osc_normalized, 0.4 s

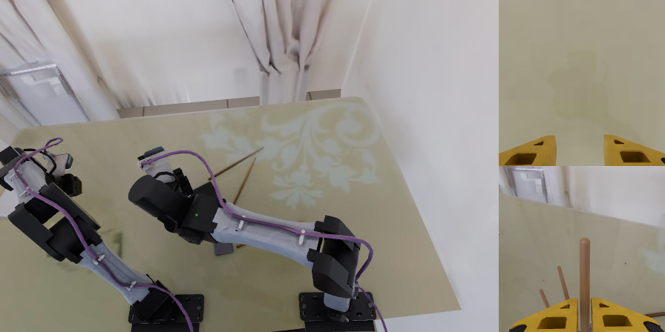R 270 210 282, 82 42 -40, 45 -89 -2, 3. L 334 551 76, 32 2 -95, 11 -99 1, 24. Camera -93 -16 915, 51 2 -86, -1 -100 -2

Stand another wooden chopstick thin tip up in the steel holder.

[-0.021, -0.032, -0.213, -0.056, 0.017, 0.000, 1.00, 0.000, 0.000, 0.000, 0.000, 0.000, 0.000, 0.45]
